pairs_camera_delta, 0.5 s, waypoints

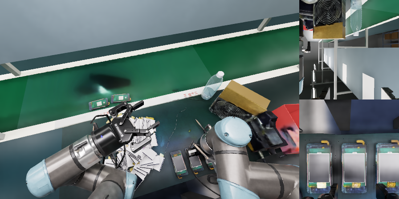R 209 231 608, 0 50 87, -97 21 -12, 60. L 2 39 415, 82 -49 29, -57 -71 41, 78. Camera 735, 0 -50 -87

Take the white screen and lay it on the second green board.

R: position x=-1 y=-14 z=-12 rotation rx=+0.1 ry=+0.1 rz=+0.1 grip=-1 | L: position x=+0 y=+0 z=+0 rotation rx=+0.0 ry=+0.1 rz=+0.0 grip=+1
